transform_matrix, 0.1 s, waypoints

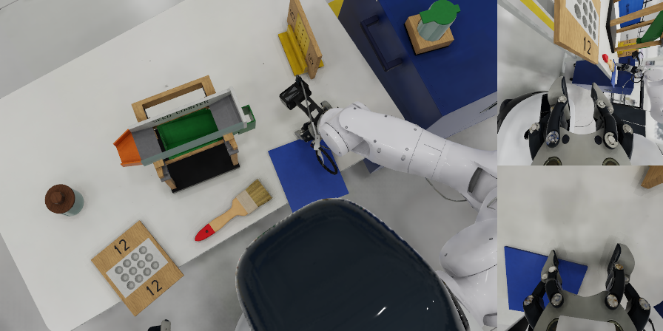R 407 -291 9, 35 -2 -93, 7 -100 5, 91. L 205 276 19, 72 -57 -40, 7 -52 85, 38. Camera 195 47 1314, 16 -11 -98, -56 -83 0
right matrix: 0.932 0.072 0.354 0.407 0.085 -0.996 -0.021 -0.291 0.351 0.050 -0.935 0.009; gripper: 0.091
left matrix: 0.693 0.071 0.717 0.205 0.641 -0.517 -0.568 0.276 0.330 0.853 -0.404 0.019; gripper: 0.038

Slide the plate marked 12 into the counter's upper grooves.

right matrix: 0.934 0.072 0.349 0.404 0.087 -0.996 -0.027 -0.292 0.346 0.056 -0.937 0.007; gripper: 0.090
left matrix: 0.612 0.063 0.789 0.219 0.760 -0.323 -0.564 0.275 0.219 0.944 -0.245 0.011
